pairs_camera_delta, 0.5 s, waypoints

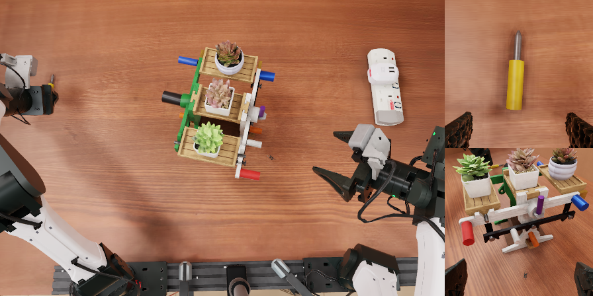R 192 10 669, -77 -34 54, 53 -81 24, 76. L -447 -125 919, 6 -21 98, 100 3 -6, 64. Camera 880, -1 -30 -95

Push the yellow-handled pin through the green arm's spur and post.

R: position x=+0 y=+0 z=+0 rotation rx=+0.1 ry=+0.0 rz=+0.0 grip=-1 | L: position x=-3 y=-9 z=-7 rotation rx=+0.6 ry=-1.5 rz=+0.5 grip=+1
